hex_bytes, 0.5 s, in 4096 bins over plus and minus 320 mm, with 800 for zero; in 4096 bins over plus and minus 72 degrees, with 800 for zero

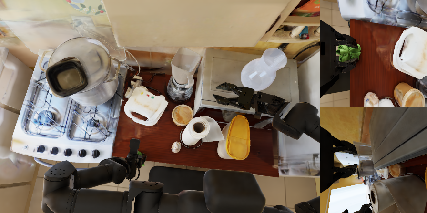R 254 872 344, -78 46 43, -48 0 -88, 37. L -128 1221 84, 4 95 32, 99 -1 -12, 41. Camera 1244, 0 96 30, 100 0 0

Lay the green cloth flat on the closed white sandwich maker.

8008008008008008009E57FD7FF800800800800947
